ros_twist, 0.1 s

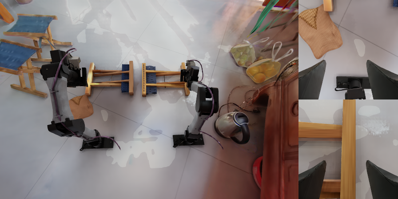R 492 -352 82, 86 -3 -51, 1 -100 6, 68. L 280 357 305, 47 1 -88, 2 -100 0, 67. Camera -182 -21 990, 46 -3 -89, -3 -100 1

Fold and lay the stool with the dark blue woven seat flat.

right_twist: {linear: {x: -0.015, y: -0.005, z: 0.130}, angular: {x: -0.02, y: -0.14, z: 0.00}}
right_gripper: {position: 0.068}
left_twist: {linear: {x: 0.000, y: 0.000, z: 0.000}, angular: {x: 0.00, y: 0.00, z: 0.00}}
left_gripper: {position: 0.068}
